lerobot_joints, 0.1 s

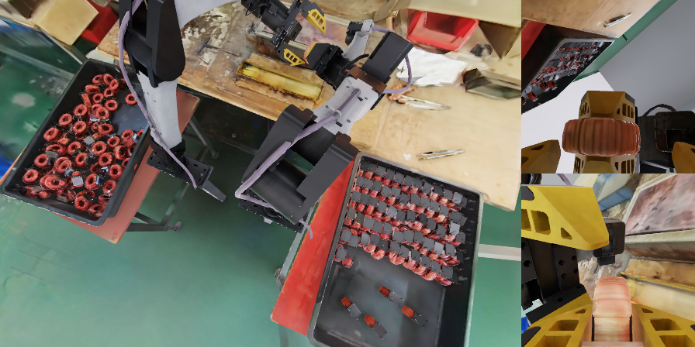R joints -15 83 56 -15 -64 10, 369 -114 220, 55 78 -29, 41 -55 -73, 22. L joints -15 115 101 -54 69 -74, 379 -95 231, -11 -94 -34, 74 -30 60, 71. Camera -77 -168 654, 23 12 -96, 41 -91 -1
{"right_j1.pos": -15.2, "right_j2.pos": 82.7, "right_j3.pos": 55.8, "right_j4.pos": -15.1, "right_j5.pos": -63.8, "right_j6.pos": 10.3, "right_grip.pos": 23, "left_j1.pos": -15.4, "left_j2.pos": 115.0, "left_j3.pos": 101.3, "left_j4.pos": -53.7, "left_j5.pos": 69.0, "left_j6.pos": -74.5, "left_grip.pos": 76}

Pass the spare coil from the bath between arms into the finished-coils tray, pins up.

{"right_j1.pos": -21.9, "right_j2.pos": 80.7, "right_j3.pos": 58.6, "right_j4.pos": -26.3, "right_j5.pos": -65.0, "right_j6.pos": 2.8, "right_grip.pos": 0, "left_j1.pos": -9.6, "left_j2.pos": 116.5, "left_j3.pos": 107.8, "left_j4.pos": -68.3, "left_j5.pos": 68.9, "left_j6.pos": -59.3, "left_grip.pos": 76}
